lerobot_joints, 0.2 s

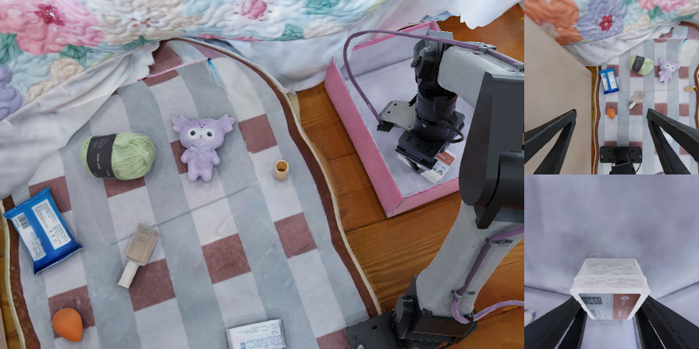R joints -25 114 69 -55 13 -54, 258 -390 19, -25 -14 -96, 51 -86 -1, 53. L joints 14 74 90 -79 6 11, 271 280 318, 47 1 -88, 2 -100 0, 90. Camera 56 -3 801, 32 -11 -94, -33 -94 0
{"right_j1.pos": -24.8, "right_j2.pos": 113.8, "right_j3.pos": 68.6, "right_j4.pos": -54.6, "right_j5.pos": 12.9, "right_j6.pos": -54.3, "right_grip.pos": 59, "left_j1.pos": 13.6, "left_j2.pos": 73.8, "left_j3.pos": 90.5, "left_j4.pos": -79.1, "left_j5.pos": 5.9, "left_j6.pos": 11.2, "left_grip.pos": 100}

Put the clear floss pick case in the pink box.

{"right_j1.pos": -24.7, "right_j2.pos": 114.1, "right_j3.pos": 69.2, "right_j4.pos": -54.7, "right_j5.pos": 12.4, "right_j6.pos": -53.6, "right_grip.pos": 48, "left_j1.pos": 13.6, "left_j2.pos": 73.8, "left_j3.pos": 90.5, "left_j4.pos": -79.1, "left_j5.pos": 5.9, "left_j6.pos": 11.2, "left_grip.pos": 100}
